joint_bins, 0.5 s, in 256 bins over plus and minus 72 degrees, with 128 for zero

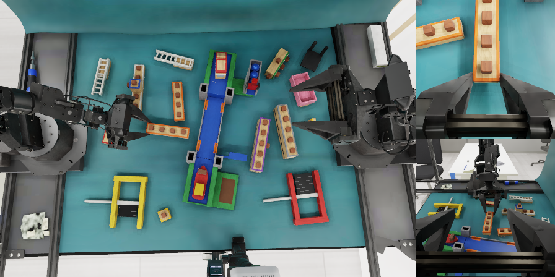R joints -2 -54 68 -1 -12 2, 1 -176 307, 0 100 -3, 100 0 -1, 64. L joints 15 -9 74 35 -20 -12, 32 189 43, -2 -70 -72, -98 14 -11, 31. Camera -164 7 800, 21 0 -98, -2 -100 0

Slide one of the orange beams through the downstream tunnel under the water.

128 128 128 128 128 128 255 126 132 129 132 122 122 64
